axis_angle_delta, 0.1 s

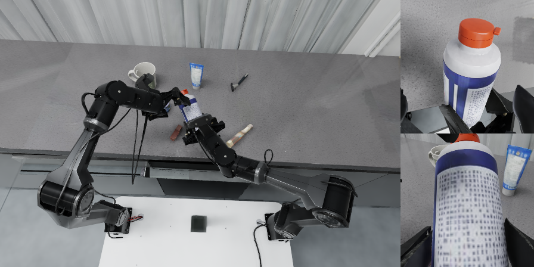R 290 25 159, 82 45 -36, 48 -88 1, 62. L 303 91 216, 33 -64 -70, 3 -73 68, 96. Camera -109 8 795, 48 0 -88, 3 -100 2

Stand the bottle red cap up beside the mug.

right position: 0.1 0.1 -0.1; rotation: -0.82 0.03 -0.57 0.2; gripper: 2.1
left position: -0.2 -0.5 -0.3; rotation: -0.50 0.81 -0.31 2.1; gripper: 9.6
